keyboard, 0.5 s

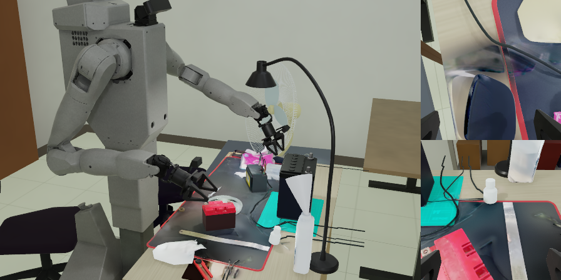R -2 748 1492, 87 36 -34, -36 -1 -93, 90. L 341 844 2155, 45 84 -31, -55 -1 -83, 79. Camera 896, 0 34 94, 100 0 0

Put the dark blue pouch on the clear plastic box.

R> x1 L> d7 f31 s3 e1
